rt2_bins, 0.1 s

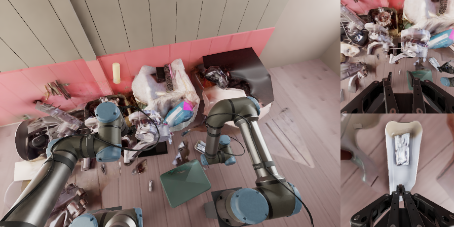R 380 -437 48, -1 -1 -100, 76 -66 0, 10. L 380 175 623, 17 3 -99, 17 -99 0, 51. Camera 15 -6 1387, 52 -7 -85, -14 -99 0

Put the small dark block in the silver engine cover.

0 128 128 126 128 128 127 254 128 128 128 128 128 128 106
